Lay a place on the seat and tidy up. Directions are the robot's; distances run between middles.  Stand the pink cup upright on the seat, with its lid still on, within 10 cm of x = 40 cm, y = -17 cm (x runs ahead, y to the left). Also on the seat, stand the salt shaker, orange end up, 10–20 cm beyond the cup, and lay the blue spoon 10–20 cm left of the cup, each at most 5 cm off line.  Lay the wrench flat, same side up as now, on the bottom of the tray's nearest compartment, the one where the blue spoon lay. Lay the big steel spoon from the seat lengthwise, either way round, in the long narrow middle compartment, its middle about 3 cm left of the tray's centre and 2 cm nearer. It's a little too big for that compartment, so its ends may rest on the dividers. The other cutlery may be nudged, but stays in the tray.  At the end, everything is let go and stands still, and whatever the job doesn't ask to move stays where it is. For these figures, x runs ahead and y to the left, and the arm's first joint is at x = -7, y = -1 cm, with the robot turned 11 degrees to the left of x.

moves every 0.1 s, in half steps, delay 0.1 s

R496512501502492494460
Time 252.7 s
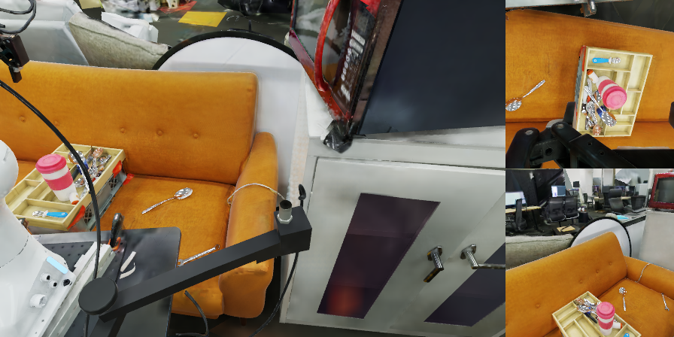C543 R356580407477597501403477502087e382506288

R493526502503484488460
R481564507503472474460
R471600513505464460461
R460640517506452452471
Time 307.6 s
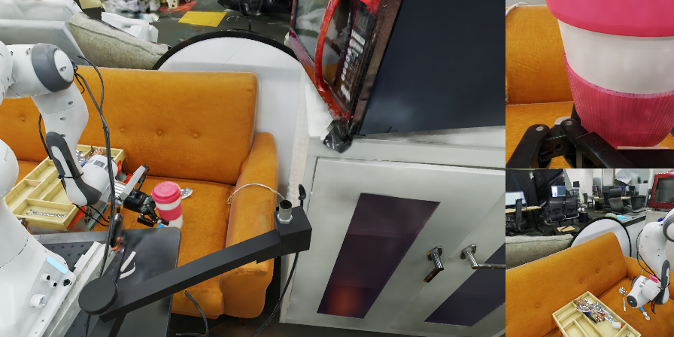C543 R431720421591537483483497402077e370578410

R538618505502512494490
R513590514501506496490
R500564521
R498540522
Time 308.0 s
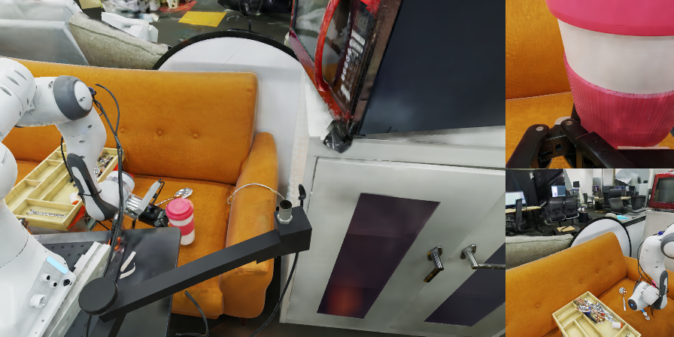C543 R438737418591537479477500403077e374595408

R498526520
R499516516
R500512515495502496490
R501510511495502496490
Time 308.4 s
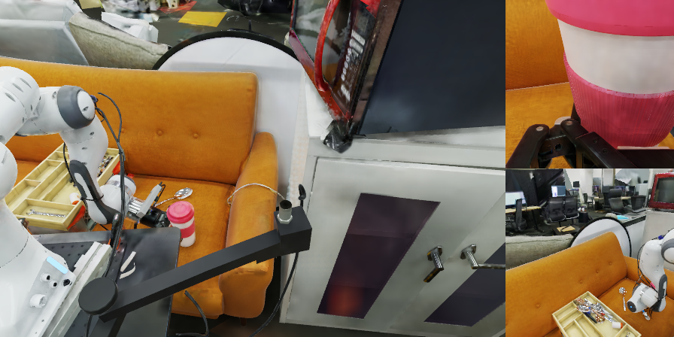C543 R438741419590537479478501403077e374600407

R501508511495502496490
R500508508495502496490
R500508508
R500508508
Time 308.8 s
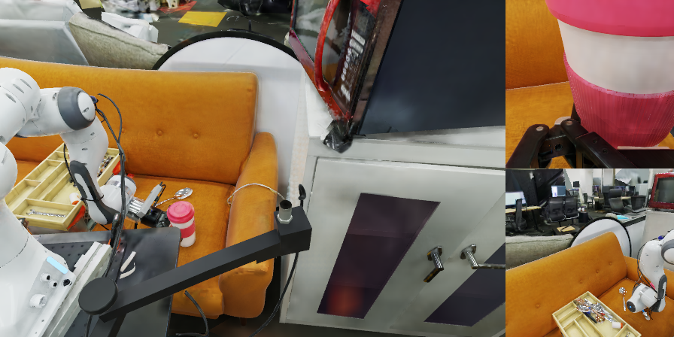C543 R438741419590537479477500403077e374600407

R500508508
R500508508
R500508508
R498508506
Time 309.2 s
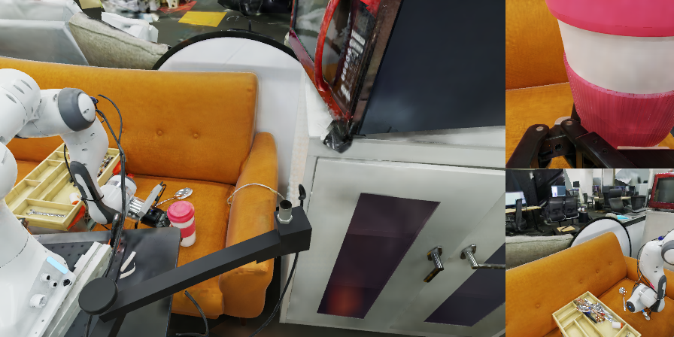C543 R438741420591536478477500403077e374601407

R498508506
R498508506
R498508506
R498508506
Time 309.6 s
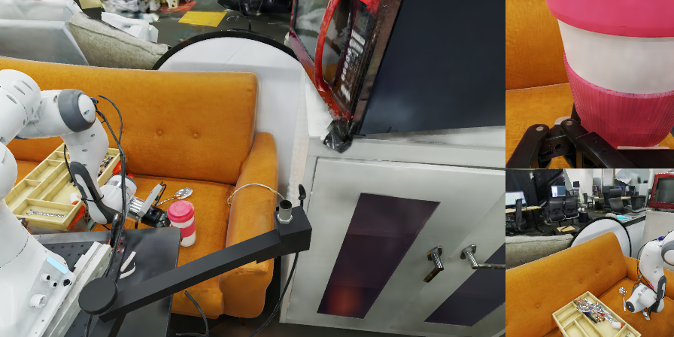C543 R438741420591536478477499403077e374602406

R498508506
R496508505500500500514
R494508505500500500511
R483502510500500500511
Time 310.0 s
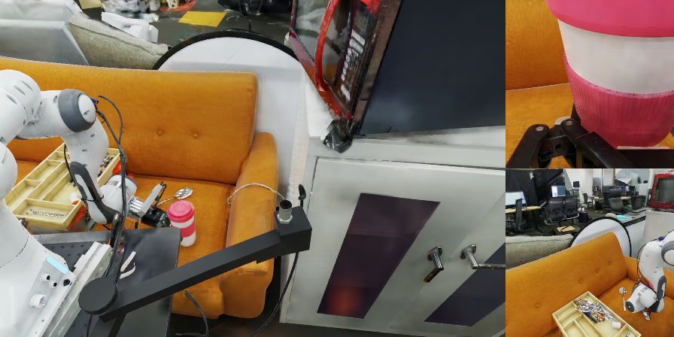C543 R438741420591535478477499403079e374602406

R469496512500500500506
R442482521499498502500
R419468527
R408458559493484525500
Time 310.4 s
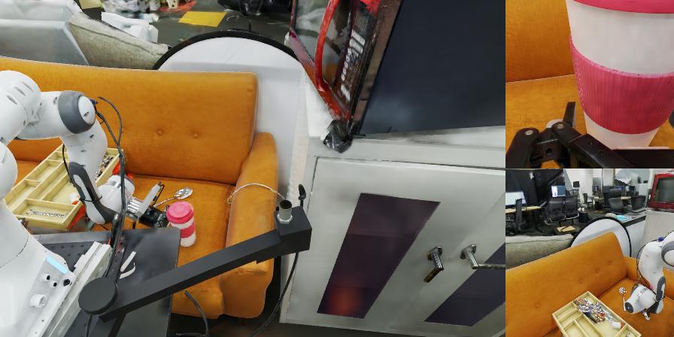C543 R434743421590537478477499403088e374601406

R405450589487470546500
R417448607483460566500
R433444610482454576500
R445446597480454582500
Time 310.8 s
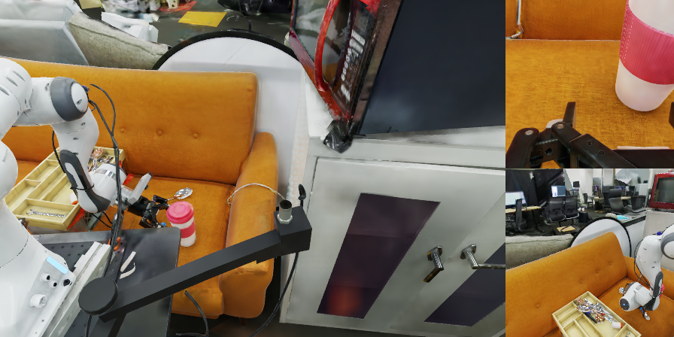C543 R420742435583555489493491401088e373592408

R448452585477454585500
R449456577478456583500
R447462576479454579500
R446468572483456572500
